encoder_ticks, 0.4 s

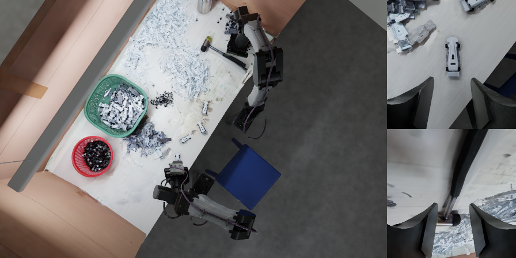R joints -46 105 72 -67 -7 117, 251 -428 52, -1 20 -98, -28 94 19, 45. L joints 15 37 21 -51 44 59, 150 186 53, 44 -60 -67, -80 -60 0, 53. Camera 156 35 1294, 3 -4 -100, -84 -54 0
1523,3239,2873,1291,1963,3381,45,2213,2472,2285,1470,2543,2718,53

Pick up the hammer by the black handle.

1522,3262,2865,1284,1963,3385,45,2213,2472,2285,1470,2543,2718,52
